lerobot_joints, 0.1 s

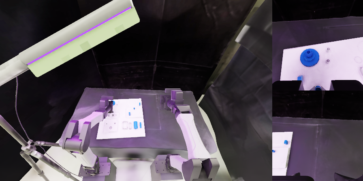R joints -1 71 71 -41 0 1, 335 -255 225, 75 -1 -66, -2 -100 -1, 74. L joints -8 98 53 6 0 0, 432 189 57, 78 -11 -62, -14 -99 0, 10. Camera -102 -9 882, 67 -3 -74, -3 -100 1
{"right_j1.pos": -0.7, "right_j2.pos": 71.3, "right_j3.pos": 70.7, "right_j4.pos": -40.7, "right_j5.pos": 0.1, "right_j6.pos": 0.6, "right_grip.pos": 100, "left_j1.pos": -8.3, "left_j2.pos": 97.5, "left_j3.pos": 53.1, "left_j4.pos": 6.3, "left_j5.pos": 0.1, "left_j6.pos": 0.1, "left_grip.pos": 14}

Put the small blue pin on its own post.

{"right_j1.pos": -0.7, "right_j2.pos": 71.3, "right_j3.pos": 70.7, "right_j4.pos": -40.7, "right_j5.pos": 0.1, "right_j6.pos": 0.6, "right_grip.pos": 100, "left_j1.pos": -8.2, "left_j2.pos": 100.0, "left_j3.pos": 53.4, "left_j4.pos": 6.2, "left_j5.pos": 0.3, "left_j6.pos": -0.1, "left_grip.pos": 7}
